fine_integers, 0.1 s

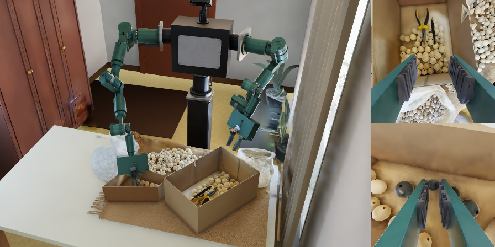R 658 -175 65, 41 21 -89, 43 -90 -1, 13. L 465 265 263, 34 -32 -88, -68 -73 1, 40. Camera 1853 384 1335, -80 -20 -56, -24 97 0
65846,-17488,6507,-28759,-6391,-6923,1335,46543,26497,26313,26852,-10481,6657,3977

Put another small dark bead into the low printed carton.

65937,-17294,6566,-28742,-6444,-6909,0,46398,26463,26070,26871,-10522,6533,4015
